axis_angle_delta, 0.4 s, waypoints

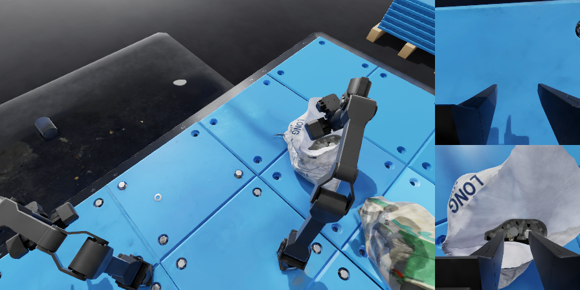R 383 -437 244, 44 -10 -89, 21 -96 21, 27. L 137 508 126, 5 10 -99, 59 -81 -6, 44. Camera -101 -13 944, 54 -4 -84, -10 -99 -2

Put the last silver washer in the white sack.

right position: -3.1 16.5 -0.8; rotation: 0.15 -0.29 0.95 2.9; gripper: 4.6
left position: 0.0 0.0 0.0; rotation: -0.06 0.68 0.73 0.1; gripper: 4.4
